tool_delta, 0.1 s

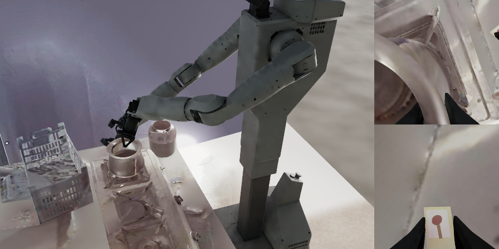R -410 1355 1662, -37 88 -28, -58 1 81, 31. L -300 1135 1490, -33 94 -10, 4 12 99, 21. Base. Head 0 54. Camera 1393, 0 56 83, 100 0 0

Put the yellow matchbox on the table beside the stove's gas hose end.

R498500511500500500495 L505500500501501500495 B500500500
